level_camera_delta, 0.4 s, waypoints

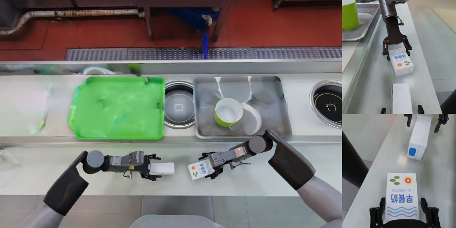R 127 911 143, -67 71 -20, -28 0 96, 69. L -73 884 137, 82 58 2, 2 0 -100, 64. Camera 949, -2 92 39, 100 2 0

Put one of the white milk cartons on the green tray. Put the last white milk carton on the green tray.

R491513496499500500449 L510511500500500499444
